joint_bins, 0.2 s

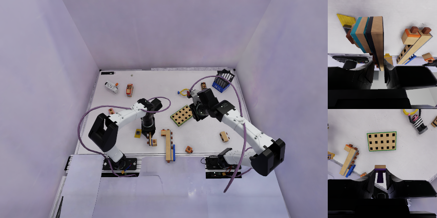R joints 33 69 62 -48 -1 0, 240 -148 173, 47 32 -82, 56 -83 -1, 31. L joints -40 94 66 -68 4 -44, 154 133 79, -12 2 -99, 7 -100 -3, 27. Camera -178 27 953, 51 1 -86, 0 -100 -2

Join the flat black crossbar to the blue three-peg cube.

128 128 128 128 128 128 0 128 130 123 135 128 128 0
